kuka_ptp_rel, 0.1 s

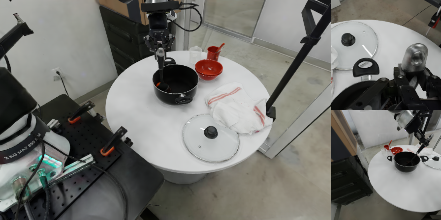R joints 27 38 -23 -98 -13 97 -33, 511 -38 284, -52 -49 -70, -69 72 1, 24. Camera 73 -434 650, 49 43 -76, 63 -78 -4

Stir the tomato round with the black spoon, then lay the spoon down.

PTP_REL {A1 -0.75, A2 1.34, A3 0.04, A4 2.60, A5 2.64, A6 -2.41, A7 2.31}
GRIP(0.1)
